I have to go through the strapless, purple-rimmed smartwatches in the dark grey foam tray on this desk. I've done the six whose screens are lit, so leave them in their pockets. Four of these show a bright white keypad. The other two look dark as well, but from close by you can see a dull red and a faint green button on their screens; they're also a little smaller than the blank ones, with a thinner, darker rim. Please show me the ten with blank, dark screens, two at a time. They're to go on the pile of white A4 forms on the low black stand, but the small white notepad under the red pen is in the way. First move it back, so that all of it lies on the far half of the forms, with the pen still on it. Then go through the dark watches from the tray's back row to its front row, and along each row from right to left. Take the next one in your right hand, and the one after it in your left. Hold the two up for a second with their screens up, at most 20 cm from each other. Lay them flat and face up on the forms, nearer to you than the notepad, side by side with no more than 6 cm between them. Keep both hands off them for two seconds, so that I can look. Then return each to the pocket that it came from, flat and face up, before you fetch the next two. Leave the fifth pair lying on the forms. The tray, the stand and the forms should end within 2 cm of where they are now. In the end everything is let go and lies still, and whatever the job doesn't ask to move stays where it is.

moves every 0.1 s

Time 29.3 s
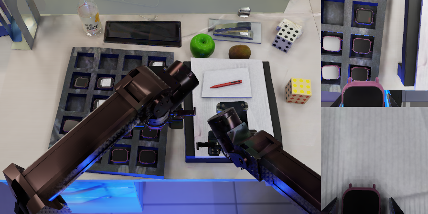C564 R541707328505587549600494500049 L495681330499596528600501500038

R499484499504499503500
R507479497506499504500 L505504499
R515479494505499504500 L511507499
R525487491503498503500 L521514498
R530496489502497502500 L527518498
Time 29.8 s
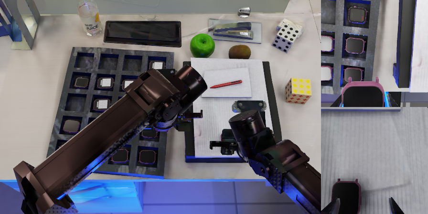C564 R549699326501583556600500499049 L500685330499596528600501500038

R528501489501496501500 L531520497500500499490
R523500491501496501500 L531519497
R518499494501496501500 L530519498501499498490
R515500494501496501500 L530519498
R511500495501496501500 L530519498501499498490
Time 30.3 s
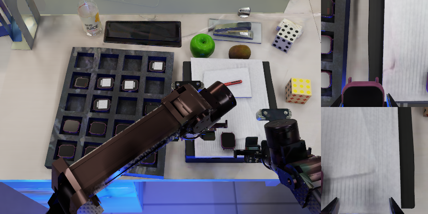C564 R561700322499582557600501500049 L515695328501596529600499500038

R509500496501497501500 L530519497
R506499497501497501500 L528520497
R505499498501497501500 L525521497501500500490
R504500498501497501500 L515520498500500502490
R503500498 L509517499499499503490
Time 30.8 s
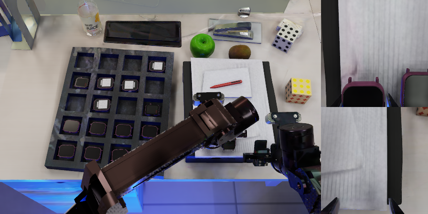C564 R566700321498581558600501501049 L528705327502595530600498500038

R503499498 L502513500498499503490
R503499499 L497511498498500503490
R502500498 L497507498499500502514
R502500498500497502500 L499504500
L499501500500500500507
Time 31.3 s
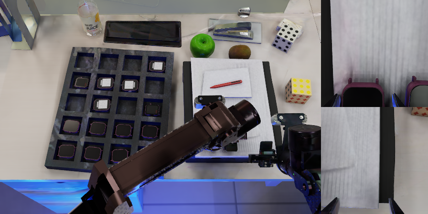C564 R568700320498581559600502502049 L528709327499596529600501500050

R498500499
R497500499 L500499499
R497500499 L499498499
R497500499 L498492498500501499500
R497500499 L498487498501501497500
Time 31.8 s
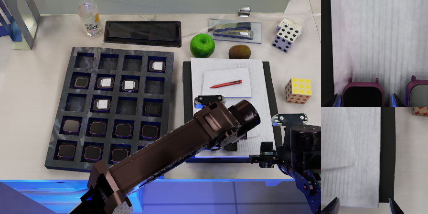C564 R568700320496581559600502503049 L528708327499596529600501500049

R497499500 L499478496502501495500
R498500500 L501473495502502495500
L501477493501502497500
L500483493500502498500
L499489494
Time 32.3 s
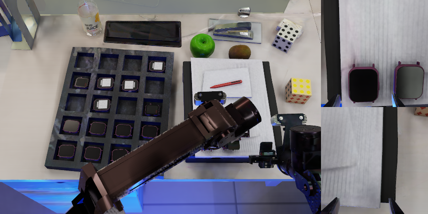C564 R568700320496581559600503504049 L528700326505595532600495499049

L499489495
L499490494
L499491493499501499500
L498493493
L499491494
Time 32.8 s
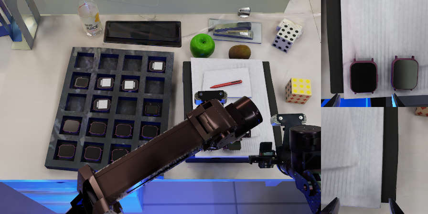C564 R568700320495581559600503504049 L528696325506594532600494498049

L499490494500501499500
L499493494
L499497496
L499497499
L499497499
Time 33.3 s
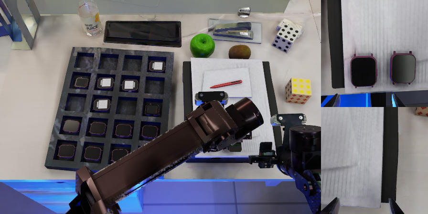C564 R568700320495581559600503504049 L528695323506594532600494497049

L499497499
L499497499
L500497500
hold
hold
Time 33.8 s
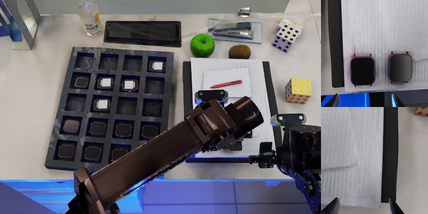C564 R568700320495581559600503504049 L528693323508594533600493497049

L499503499
L499502499
L499502499
hold
hold
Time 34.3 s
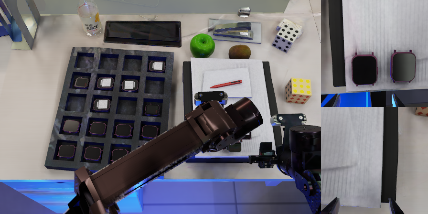C564 R568700320495581559600503504049 L528694323506594532600494497049

hold
hold
hold
hold
hold
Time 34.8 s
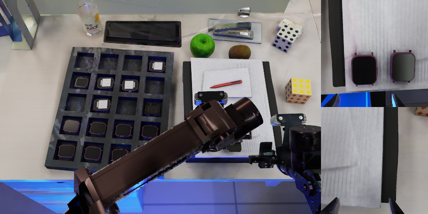C564 R568700320495581559600503504049 L528694323507594532600494497049

hold
hold
hold
hold
hold
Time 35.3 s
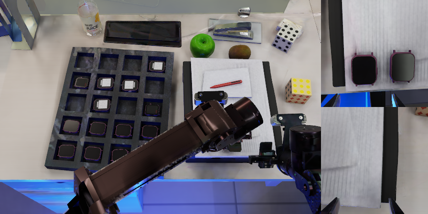C564 R568700320495581559600503504049 L528694323507594532600494497049

hold
hold
hold
hold
hold
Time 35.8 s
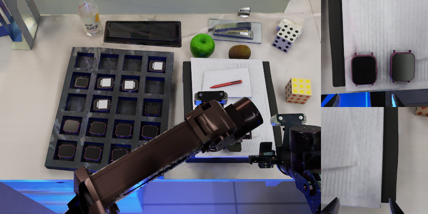C564 R568700320495581559600503504049 L528694323507594532600494497049

hold
hold
hold
hold
hold
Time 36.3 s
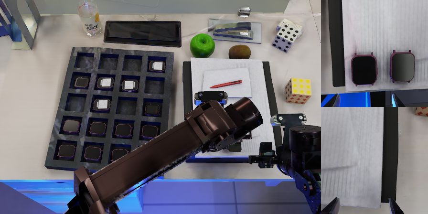C564 R568700320495581559600503504049 L528694323507594532600494497049

hold
hold
L500504502500501501500
L499508503
L499514505499501502500
L499517506498501503500
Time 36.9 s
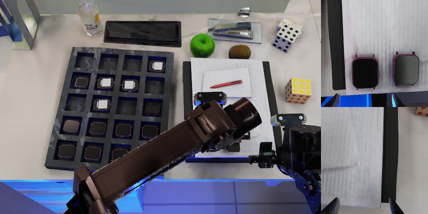C564 R568700320495581559600503504049 L527696324506595532600495497049

L500523508498501503500
L501529507497500505500
L501525506498500504500
L499521504498500504500
L500515504
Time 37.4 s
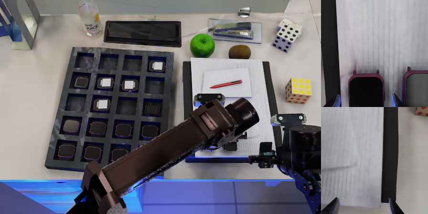C564 R568700320495581559600503504049 L527706327501596529600499498049

L500515503499500502500
L500512502
L500510502
L500507501
L500506500
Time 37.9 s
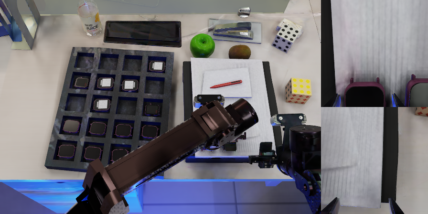C564 R568700320495581559600503504049 L527708328501596529600500498049

L500505500499500502480
L500505500499500502480
L498505499499500502490
L498505499499500502492
L498504499499500502492
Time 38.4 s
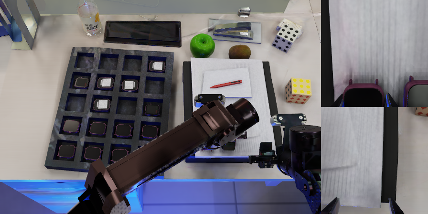C564 R568700320495581559600503504049 L528708328501596529600500498038

L498504499499500501492
R494499501 L497497499500501500490
R487498501 L497490499501501499490
R476497503 L487485503500506499490
R470496504 L477480508500512500490
